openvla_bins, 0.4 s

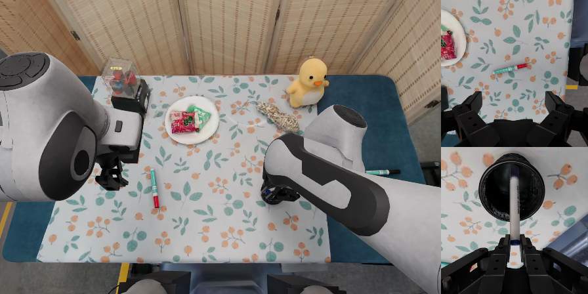R 138 126 721, -32 57 76, 54 77 -35, 13. L -219 39 588, 3 39 92, -1 92 -39, 85. Camera 861, -1 -40 -92

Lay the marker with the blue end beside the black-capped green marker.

133 109 74 133 142 130 1 128 128 128 128 128 128 255
